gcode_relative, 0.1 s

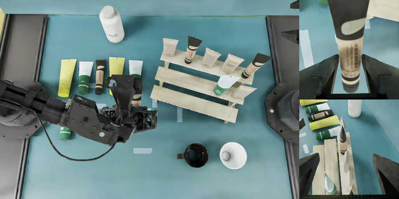R 90 -254 404, 33 80 -50, 92 -39 0, 62. L -25 60 115, 43 -16 -89, -9 -99 14, 27. Camera -173 -2 778, 27 3 -96, 2 -100 -3

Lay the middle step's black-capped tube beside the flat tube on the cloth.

T2 G91 G1 X-1.3 Y6.9 Z-2.1 A0.0 B1.9 C0.3 S12.4
